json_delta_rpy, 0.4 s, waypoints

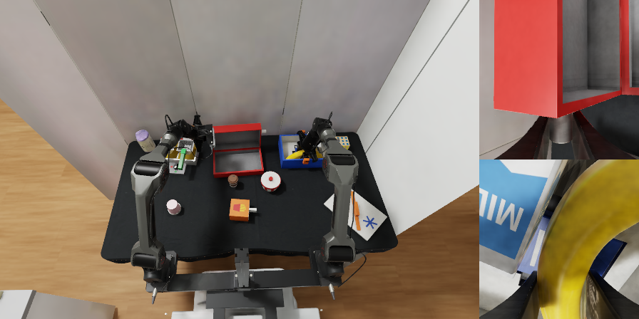R 487 -292 36, 6 20 -98, -94 -31 -12, 31. L 551 151 124, 49 -36 -80, -86 -5 -50, 16. Camera -199 -4 1042, 55 1 -83, -3 -100 -3

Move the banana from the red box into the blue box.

{"right": {"position": {"x": 0.0, "y": -0.4, "z": 1.8}, "grip": 0.46}, "left": {"rotation": {"roll": 0.1, "pitch": 0.0, "yaw": 0.0}, "grip": 0.00}}
